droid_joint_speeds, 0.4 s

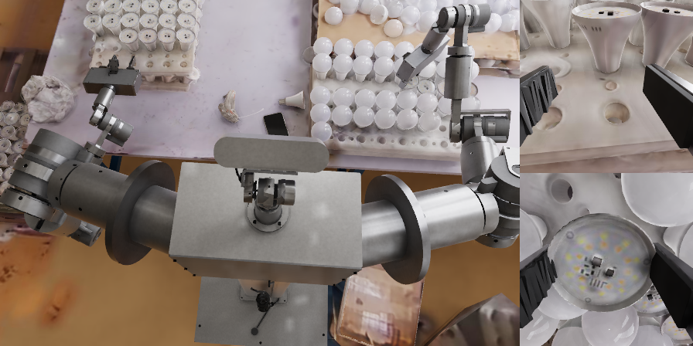R joints 150 -58 -101 -71 24 129 -34, 566 -448 174, 0 0 -100, 70 -71 0, 61. L joints 89 70 -83 -105 23 45 -38, 589 532 172, 94 -1 -34, -1 -100 1, 59. Camera -249 4 1370, 35 2 -94, 6 -100 0

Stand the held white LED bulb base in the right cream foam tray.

[-0.14, 0.01, 0.02, 0.00, 0.01, -0.17, 0.01, 0.42, -0.33, 0.00, 0.03, 0.45, -0.10, -0.19, -0.03, 0.42]
